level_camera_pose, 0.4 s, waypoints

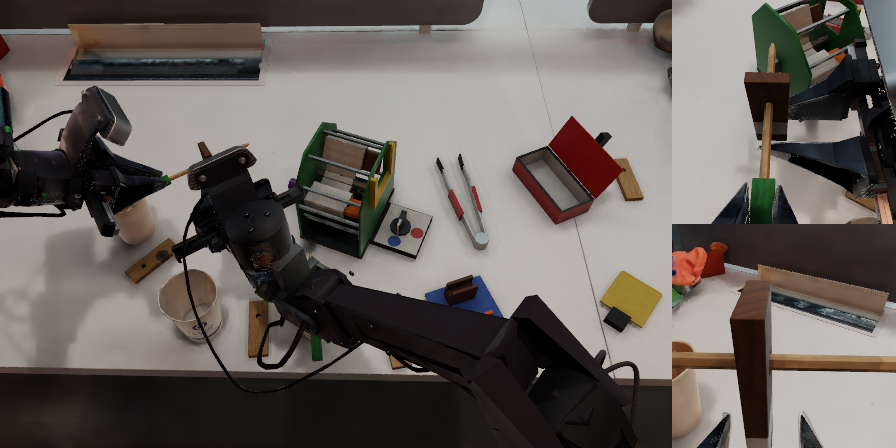R -172 566 454, -50 17 85, 86 0 51, 31. L -234 512 423, 72 55 42, 51 -1 -86, 11. Camera 711, -3 82 57, 100 4 0
R457642364450517585586500551031 L441628356572555542551499414011

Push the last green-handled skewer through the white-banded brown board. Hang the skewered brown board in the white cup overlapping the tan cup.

R458641362450517585586500551035 L441628356572555542551499414000
